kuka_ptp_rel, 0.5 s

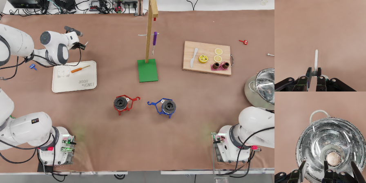R joints -33 -21 -8 -146 -9 129 78, 322 -815 242, -2 -9 -100, -94 35 -2, 36. L joints 20 30 -27 -132 0 190 26, 634 424 64, 49 -23 -84, -44 -90 -1, 12. Camera -92 24 1045, 36 1 -93, 0 -100 -1

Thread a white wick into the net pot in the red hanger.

R: PTP_REL {A1 0.45, A2 10.44, A3 5.42, A4 8.99, A5 -8.47, A6 2.62, A7 9.55}
R: GRIP(35.9)
L: PTP_REL {A1 1.45, A2 -11.80, A3 -5.14, A4 0.37, A5 -0.72, A6 -21.69, A7 1.14}
L: GRIP(0.2)
